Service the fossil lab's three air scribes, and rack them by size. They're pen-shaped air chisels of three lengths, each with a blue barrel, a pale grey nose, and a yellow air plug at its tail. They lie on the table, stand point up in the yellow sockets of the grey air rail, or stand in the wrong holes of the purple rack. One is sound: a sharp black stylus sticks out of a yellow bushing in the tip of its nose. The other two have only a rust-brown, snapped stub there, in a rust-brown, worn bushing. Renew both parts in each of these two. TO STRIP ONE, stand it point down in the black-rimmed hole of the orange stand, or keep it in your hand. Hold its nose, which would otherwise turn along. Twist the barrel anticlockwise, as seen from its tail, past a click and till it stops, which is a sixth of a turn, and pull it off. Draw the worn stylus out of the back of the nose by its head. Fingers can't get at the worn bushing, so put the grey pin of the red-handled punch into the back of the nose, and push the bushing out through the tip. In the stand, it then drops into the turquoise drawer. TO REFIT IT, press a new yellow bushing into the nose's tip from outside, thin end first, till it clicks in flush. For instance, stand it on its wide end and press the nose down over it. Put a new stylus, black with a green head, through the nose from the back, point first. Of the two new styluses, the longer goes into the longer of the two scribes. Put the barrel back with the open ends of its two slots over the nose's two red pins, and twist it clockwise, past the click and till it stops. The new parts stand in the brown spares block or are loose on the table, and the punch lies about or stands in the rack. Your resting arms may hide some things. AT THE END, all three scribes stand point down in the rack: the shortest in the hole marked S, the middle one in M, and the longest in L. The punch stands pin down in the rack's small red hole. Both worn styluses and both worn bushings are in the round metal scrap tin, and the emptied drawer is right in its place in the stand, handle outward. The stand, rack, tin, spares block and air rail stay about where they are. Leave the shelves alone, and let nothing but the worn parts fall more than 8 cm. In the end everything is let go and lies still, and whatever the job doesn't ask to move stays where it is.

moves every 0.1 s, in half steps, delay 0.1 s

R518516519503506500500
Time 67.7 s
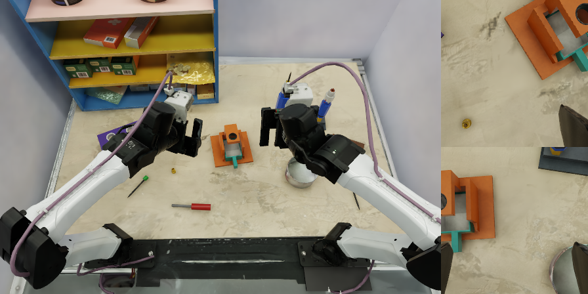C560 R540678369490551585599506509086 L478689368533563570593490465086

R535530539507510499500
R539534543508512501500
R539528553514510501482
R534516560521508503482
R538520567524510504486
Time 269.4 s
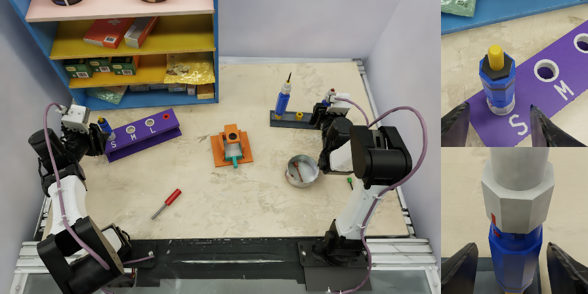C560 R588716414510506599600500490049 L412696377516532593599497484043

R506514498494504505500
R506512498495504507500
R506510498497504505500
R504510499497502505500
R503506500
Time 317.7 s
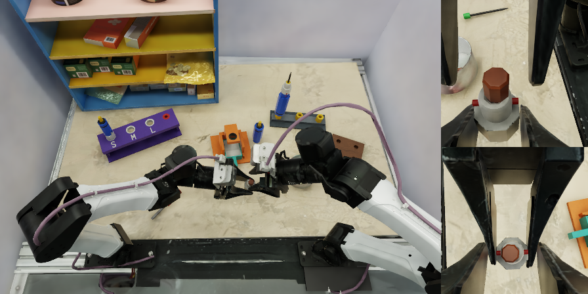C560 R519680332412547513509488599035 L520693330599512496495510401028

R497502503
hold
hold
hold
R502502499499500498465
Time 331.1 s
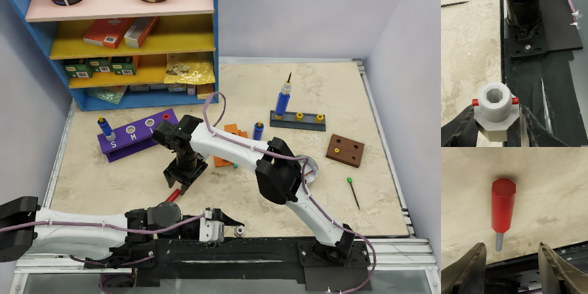C560 R468723343491599490580501440037 L513696300599511501500510401028

R486496496493520498500
R489496496496510501500
R489494496
R489492496
R493492495
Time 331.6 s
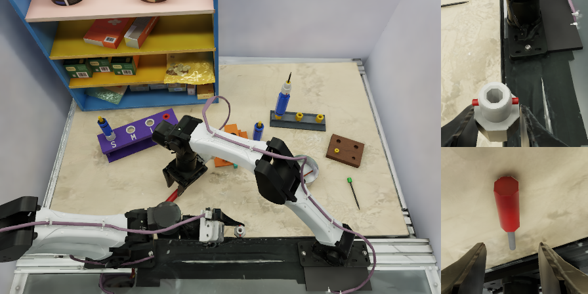C560 R466723343491599487573498431037 L513696300599511501500510401028

R493492495
R495492497
R493492498
R494494499
R494496499
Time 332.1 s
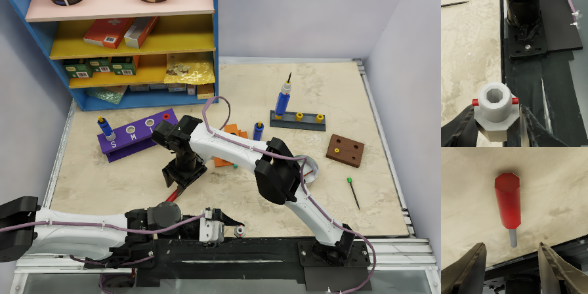C560 R466722343490599487572498431037 L513696300599511501500510401028

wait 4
R492520491500496500500
R486534483500494500500
R485540479499494498500
R486548483
R491548489
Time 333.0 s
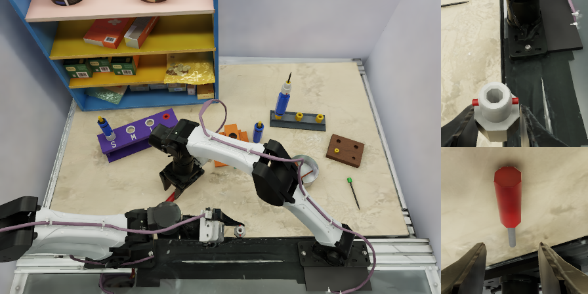C560 R464724340491599487574498433037 L513696300599511501500510401028

R495544497
R499538498
R502540496
R503540495
R505544493
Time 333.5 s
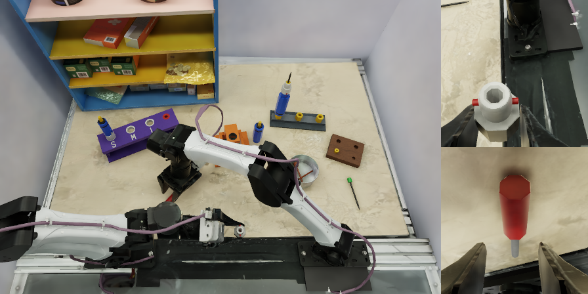C560 R462728339489599487575500434037 L513696300599511501500510401028

R506546492
R506546492
R506540492
R506532495
R507526496
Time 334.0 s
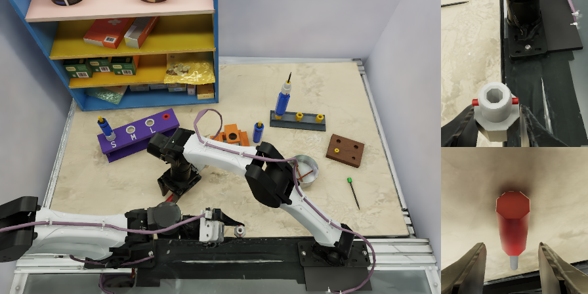C560 R461732339489599487575499434037 L513696300599511501500510401028

R507524496
R509524495
R509524495
R509522495
R506516498
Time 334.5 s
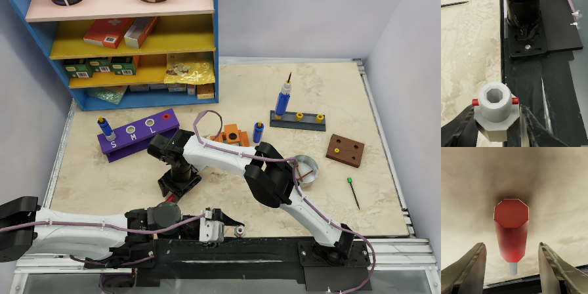C560 R462733338490599487575499433037 L513696300599511501500510401028

R503506500
hold
hold
hold
hold
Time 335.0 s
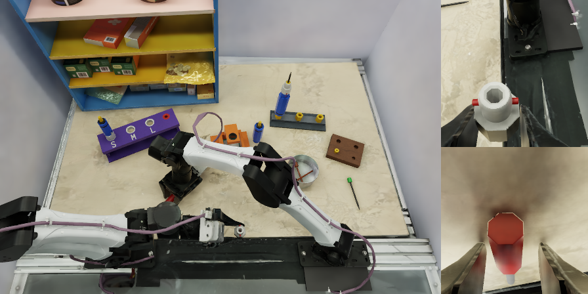C560 R462735338491599487574498433037 L513696300599511501500510401028

R500498500500498500463
R500498500500498500463
R500498500500498500475
R500498500500498500483
R500498500500498500483
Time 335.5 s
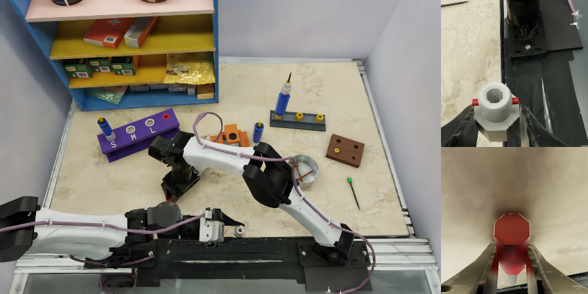C560 R462735338491599487574498433018 L513696300599511501500510401028

R500498500500500500483
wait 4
R498482501
R498468501
R504458505508490501490
R506448510518482503490
R530442524527472504490
R549430537534468503490
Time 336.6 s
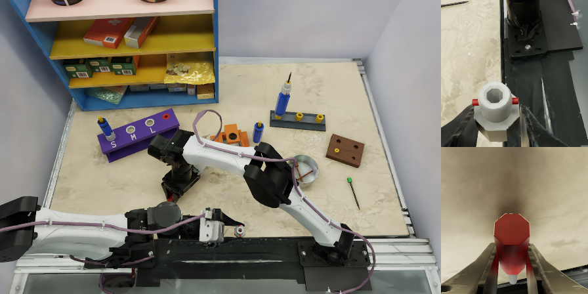C560 R463734338493599487577497436018 L513696300599511501500510401028

R548426538532472504490
R554416549534474506490
R560420554534474506490
R578428560534474503490
R559440552528480505490
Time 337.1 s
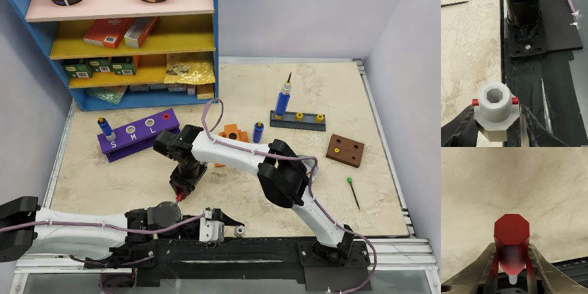C560 R473726340495600498587503450018 L513696300599511501500510401028

R556436555529480507490
R553436555529480507490
R570436556529478504490
R555440548526482507490
R558436553526482507490
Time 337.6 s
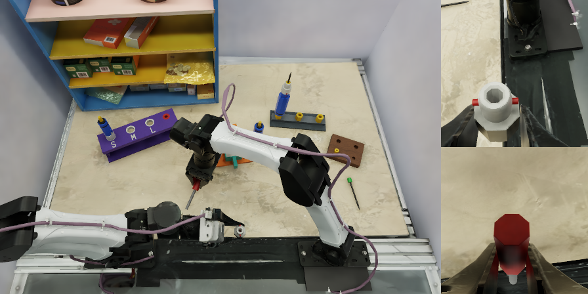C560 R485719347495600507592507461018 L513696300599511501500510401028

R562436555528482505490
R571436558529480504490
R561444548525484505490
R561442551527482504490
R564442551528482505490
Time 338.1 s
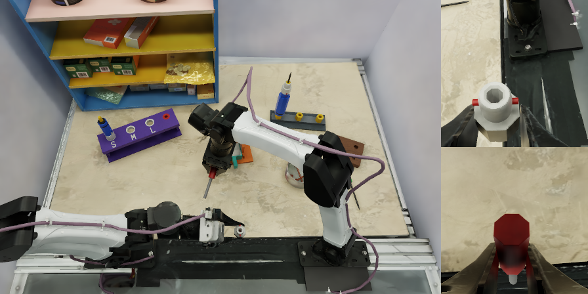C560 R496711353493599514595511470018 L513696300599511501500510401028

R575442555528480503490
R561448545525484502490
R562442552527484504490 L513504518494500499490
R567446549528482503490 L528508537490498498490
R578446550527480501490 L541508552486498496490
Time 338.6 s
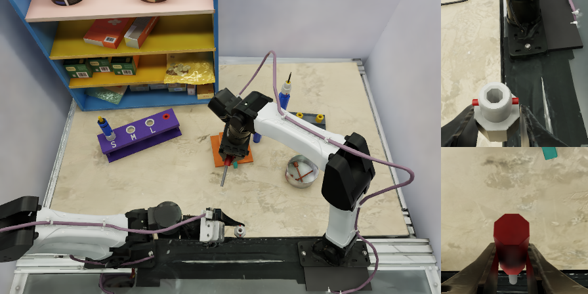C560 R507704360490597521597514479018 L514698302599513502500510400028

R561450542525484502490 L536488537488500489490
R562444550527484504490 L549458534486504477490
R564448546527482501490 L564440543486506470490
R574446548527478501490 L579444557483504470490
R559452539525482502490 L565448550485502473490
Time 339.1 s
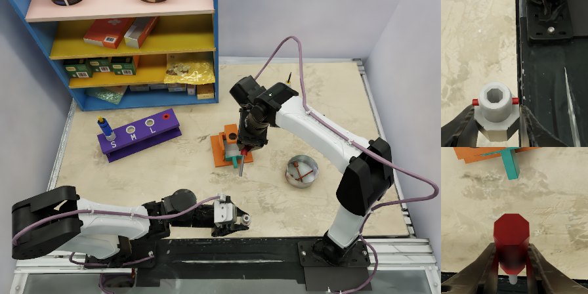C560 R519698366488595528598515490018 L519707312598519505505500400028

R561448542527482504490 L564446543487506472490
R562450540527478504490 L567444546487506472490
R568446545528476503490 L576452559485506473490
R555452540527480504490 L559456552488504476490
R557448544528478503490 L557460549488504476490
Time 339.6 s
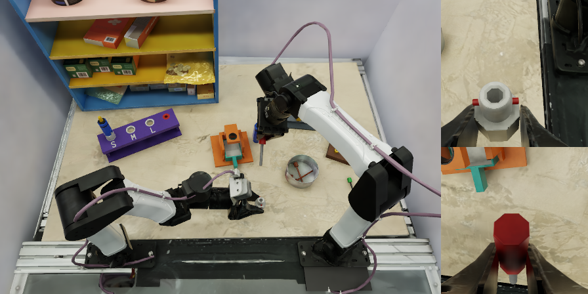C560 R532691372485593535599516500018 L530708324599514506508488401028

R556448542531474503490 L561460548486504477490
R564444546534470503490 L572464562485504479490
R553446542532476504490 L559466552489504481490
R550448541534476503490 L555470553487504482490
R542452538534472503490 L555472550487504482490
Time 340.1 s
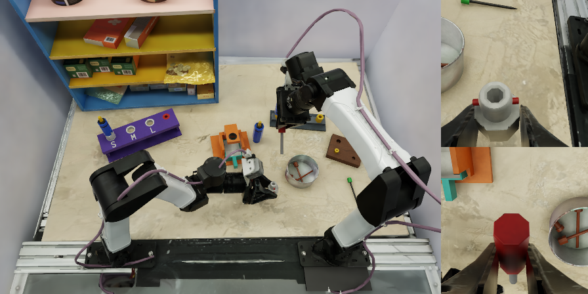C560 R545686378482589541598515511018 L539709335599509507509478403028

R543454539537468503490 L567474564485504482490
R535458533532474504490 L553474555489502483490
R530462530535474505490 L550476554487502485490
R516466526537472503490 L552476553486504483490
R512470524539470504490 L565478566485504482490
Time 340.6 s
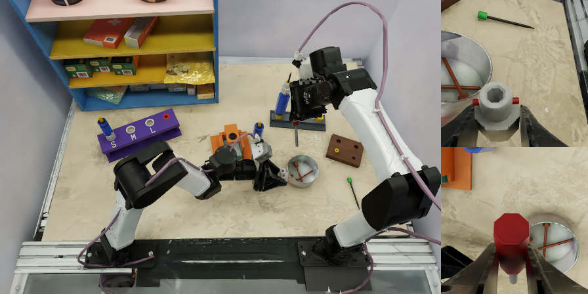C560 R553683381476585547596514525018 L548710345600506507509469405028

R509468524537476503490 L553480555487504485490
R506466526532484504490 L549482556487502487490
R501466526527490504490 L548480548487504487490
R498472523521492503490 L555480553487504487490
R498474520518496503490 L548488551487504490490
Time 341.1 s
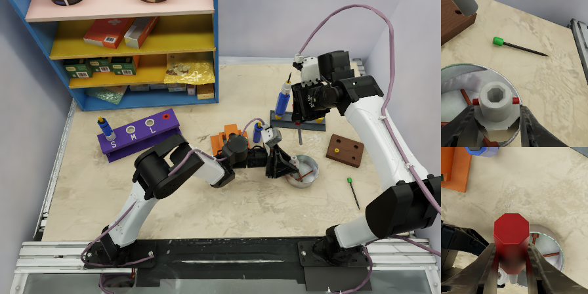C560 R554682382469581551592512537018 L558711356600500508507461408028

R500476518518498503490 L531494537488504495490
R503486513517498504490 L518492519490504498490
R505498506514500504490 L509486505493504498490
R506510501510500502490 L508482501
R503516497 L508482501
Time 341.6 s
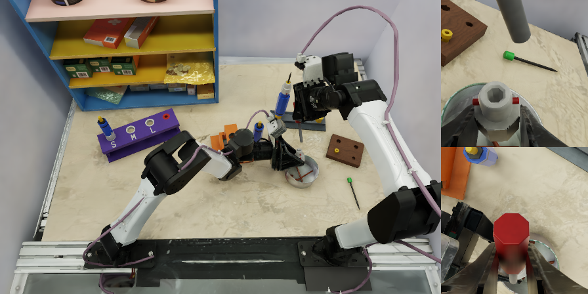C560 R555681382468577555592511539019 L562712362600498508506456410028

R502516499 L508482501
R501512502 L507484502
R501510502 L504488502
R503512500 L503496500
R503510500
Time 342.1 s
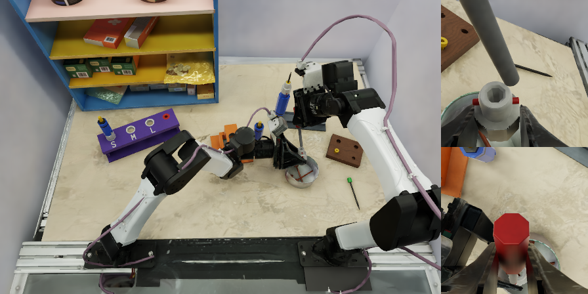C560 R556685381467576556591510539019 L563710362600497506504455411028

R503504503
R499498506
R499498506
R499498506
hold
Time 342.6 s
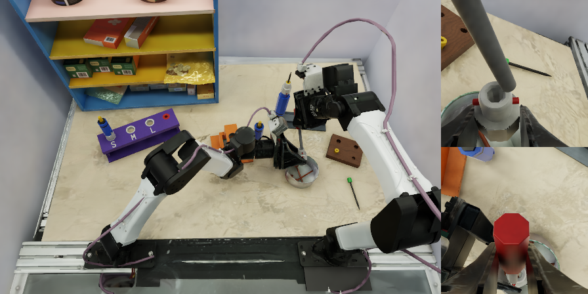C560 R556686381467576556591510539019 L563710362600497506504455411028

hold
hold
hold
hold
hold
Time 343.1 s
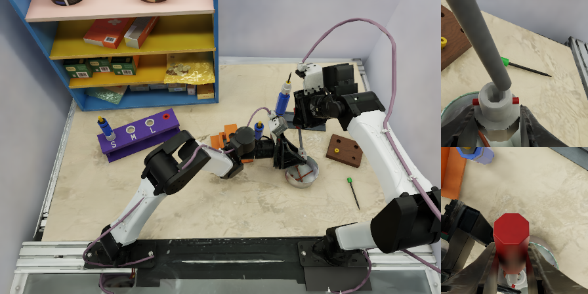C560 R556686381467575557591510539019 L563710362600497506504455411028

hold
R503506500498502501490
R504512502497502503490
R504516499
R502516499
R500516497
R499514498
R500512500
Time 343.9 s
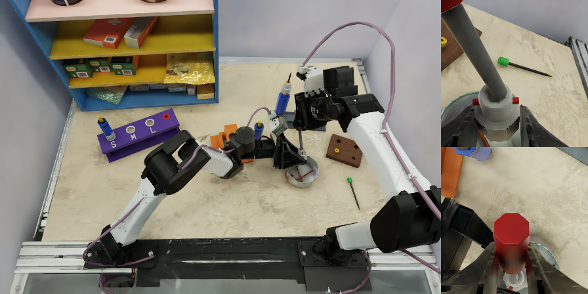C560 R557689381467576556592511538019 L563710362600497506504455411028

R502510499
R503510497
R502510496
R502508496
R502506496 L500496500
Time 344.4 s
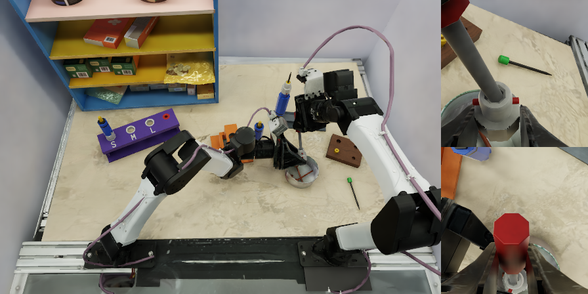C560 R557691381467575557592512538019 L563710362600497506504455411028

R500506497 L500494500
R500506497 L500494500
R502506499 L500494500
R502506499 L498494501
R500506497 L500494500
R500506497 L500494500
R502504499 L500494500
R502504499 L500492500
R502504499 L500494500
R502504499 L500494500
R502504499 L500494500
R502504499 L500494500
R500504497 L500494500
R500504497 L500494500
R502504499 L500494500
R502504499 L500494500
R502504499 L500494500
R502504499 L500494500
R502504499 L500494500
R502504499 L500494500
L500494500
L500494500
L500494500
R499502493504498499490 L500494500
R498502486511496501490 L500494500
R499502480518496500490 L500494500
R499498477521494501490 L500492500
R498498478523494499490 L500490500
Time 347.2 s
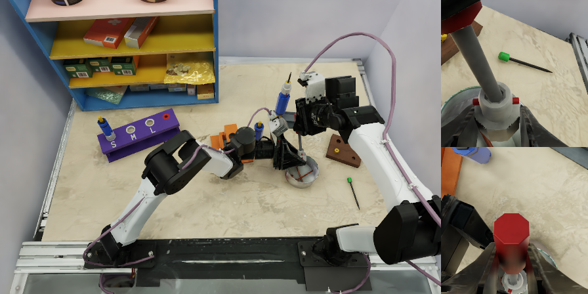C560 R557691379465571561591510540019 L563711362600498506505454411028

R501500479520494499490 L500490503
R500502484514496498490 L500492503
R500500484514496498490 L500492503
R498500486516496497490 L500496503
R498500488513496497490
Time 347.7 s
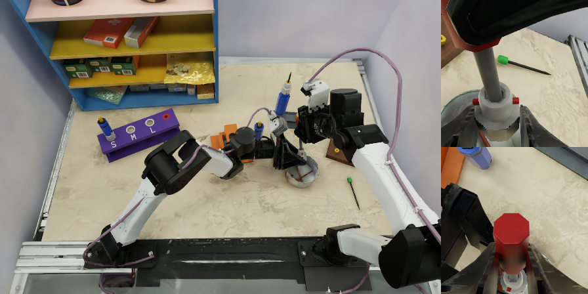C560 R558691376463563568590506543019 L563710362600497506504455411028

R496496493510498497490
R496492498507500499490
R496492501 L500506500
R496492501 L500506500
R494488502 L500506500
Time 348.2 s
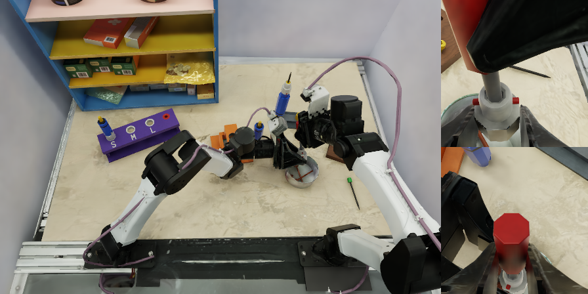C560 R558692374463562569589504545019 L563709362600495506503456410028

R494488502 L500506500
R495488504 L500506500
R498486504 L500506500
R498486504 L500508500
R497488505 L500508500
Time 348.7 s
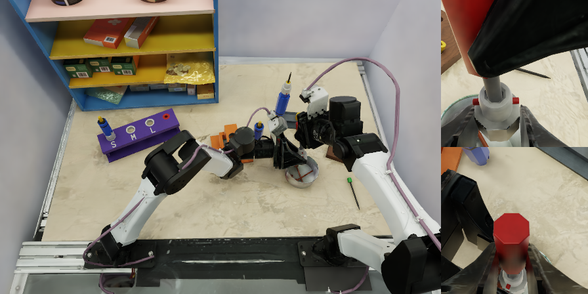C560 R558693374464562570590502544019 L563709362600495506503456410028

R497488505 L500508500
R497490505 L500508500
R498494504 L500508500
R498494504 L500508500
R498496501 L500504500
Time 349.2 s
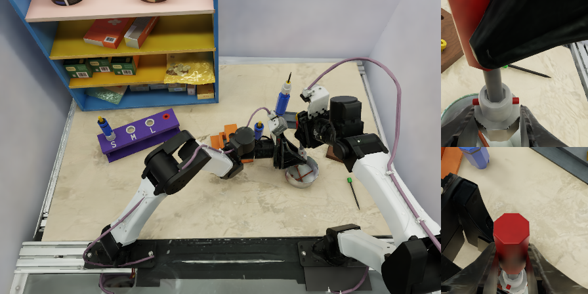C560 R558692374464561571590502544019 L563709362600496506504456410028

hold
hold
hold
hold
R502504499 L500498500
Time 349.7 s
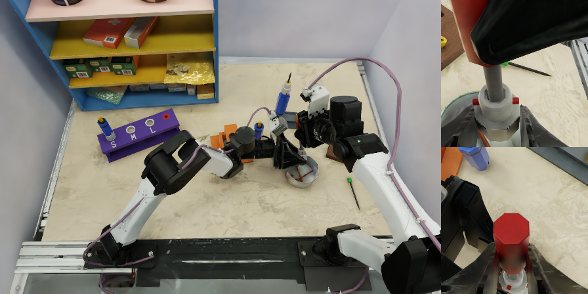C560 R558691375464560571590502544019 L563710362600497506504455411028

R503512495497500500490 L501496502502500499490
R506518492 L500494503
R508526488496502498490 L500490503503498497490
R510534487493502498490 L501488504
R510540484492502496490 L499486506505498496490
R512544480489502496490 L501480507506498495490
R512546477489502496490 L499476508506498492490
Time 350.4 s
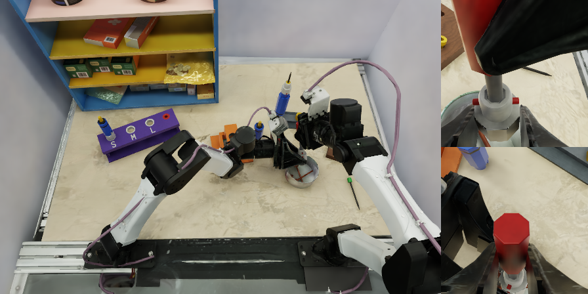C560 R558693374464560572590502544019 L563710362600497506504455411028

R514544476487502497490 L501470510508496491490
R512544474487502497490 L500466513509496489490
R513548471485500497490 L500460516511496488490
R512556467482500497490 L500456518511494485490
R513564463478500495490 L500450518511494485490
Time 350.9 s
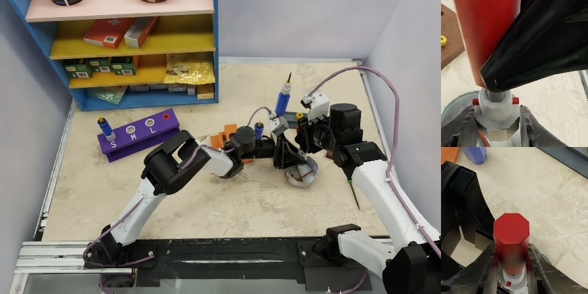C560 R559695373464559572590501543019 L563710362600498506504455411028

R514570457475500495490 L499444521513494484490
R516576453472500495490 L501436523513492481490
R517582449468500493490 L499430524513492478490
R519588445465500493490 L501424526515492477490
R520596439464502491490 L500416528515492474490
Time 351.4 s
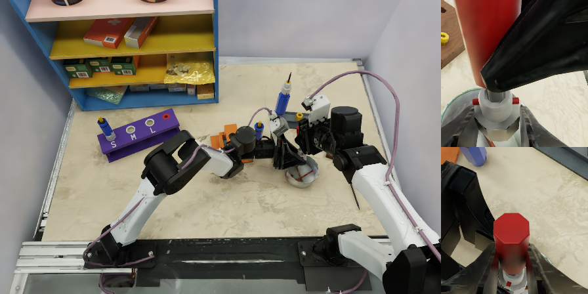C560 R559696373464557574590501543019 L563711362600499506505456410028

R521602435461502491490 L500410528517490473490
R523608431457502489490 L500402531517490470490
R523606431456500487490 L500402531517490470490
R522606432456500487490 L500402531516490469490
R522604432456500487490 L500400531516490469490
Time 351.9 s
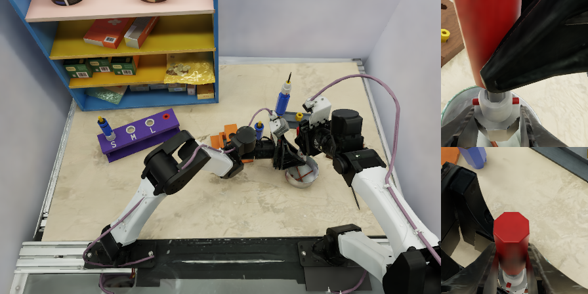C560 R559697372463555575590502543019 L563712362600500506505457410028

R522604432456500487490 L500400531516490469490
R522604432453500487490 L500398531516490469490
R522604432453500487490 L500400531516490469490
R518592438459500488490 L502412524514492473490
R514582444461498488490 L504424515511496475490
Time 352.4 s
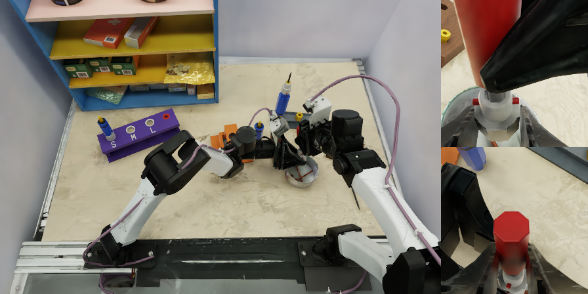C560 R559697373463554576590502543019 L563711362600500506506456410028

R512574451465498490490 L502440506509498480490
R511566457468498490490 L501454502507498484490
R511560460468498490490 L500462497507500486490
R509554464471498490490 L499470496507500489490
R507550468472498492490 L501476494505502491490
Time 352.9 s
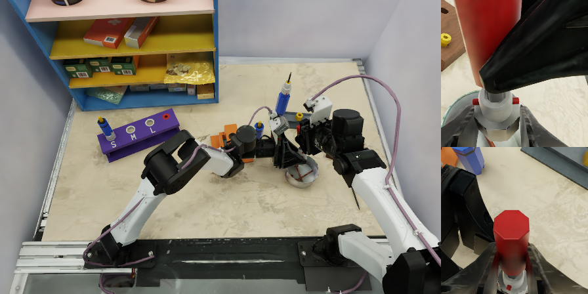C560 R559696373464553576591501542018 L563710363600499507506455411028

R507550468472498492490 L501476494505502491490
R507544471475498492490 L499482493504502492490
R505540475478498492490 L499486490505502493490
R505536478479498494490 L500492487503502495490
R503530482481498493490 L498496486502504496490
R504530483482498494490 L498498486
R503530482482498494490 L498498486
R503530482482498494490 L498498486
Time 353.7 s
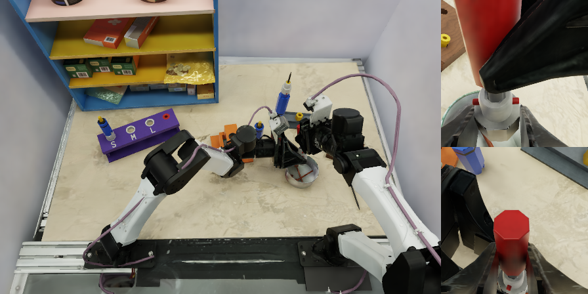C560 R559696373464554576591501542019 L563710363600499507506455411028

R503530482482498494490 L498498486
R503530482482498494490 L498500486
R503530482482498494490 L500500487
R503532482482498494490 L500502487
R505532481485498494490 L500502487
R503528482488498495490 L500506487
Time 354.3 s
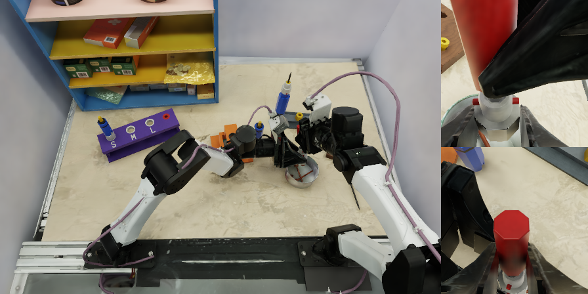C560 R559697373464557574590501543019 L563709363600497507505454411028

R499512490 L498516486503504503490
R499510490 L498518488504504505490
R501510492 L498516491502502506490
R502508493 L498516494502502506490
R502508493 L499516496
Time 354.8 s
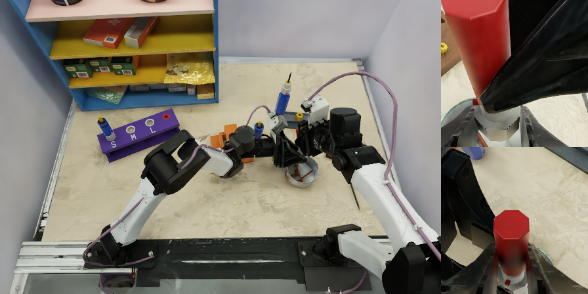C560 R559698372464559572590501544019 L563708363600495507504454411028

R502508496 L499514496
R503506497 L499512498
R503506497 L499512498
R503504497 L499512498
R503504500 L500510500
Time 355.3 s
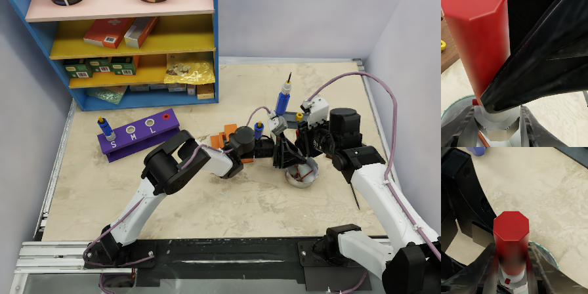C560 R559699371464560571590502544019 L563709362600496506503456410028

L500508500
L500508500
L500506500
L500504503
R503498503
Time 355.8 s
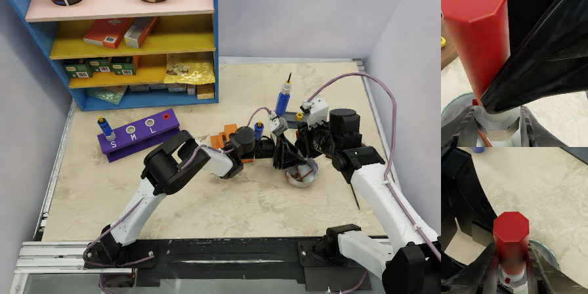C560 R559699371464561571590502544019 L563710362600497506504456410028

R500496503
R500496503
R498488507504500502490 L499510498497500503490
R496480511510498502490 L498518494495502504490
R494474515513498503490 L498526491492502506490
R494466521515498503490 L497534487492504509490
R492458525515498503490 L497534487492504509490
R490448529515500503490 L497534487492504509490
R488438533515500503490 L497534490492502509490
R485428536515498503490 L497534490492502509490
R482418541517498504490 L497532490492502509490
R480408545519498505490 L498532491492502509490
R481400549524500506490 L498534491492502509490
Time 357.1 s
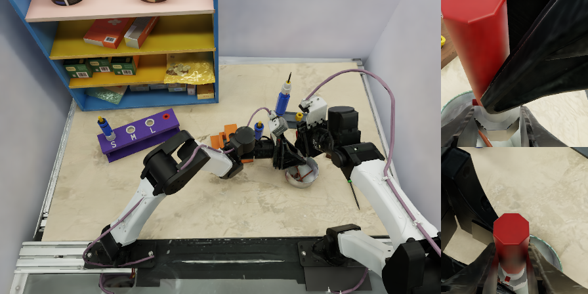C560 R559699371465564568590502544019 L563710361600497506504456410028

R480392554526500507490 L498534491492502509490
R476384559530498508490 L498534491492502509490
R474376563532498510490 L498536491492502509490
R474378563536498512490 L498536491492502509490
R476384559536498512490 L497528497492500506490
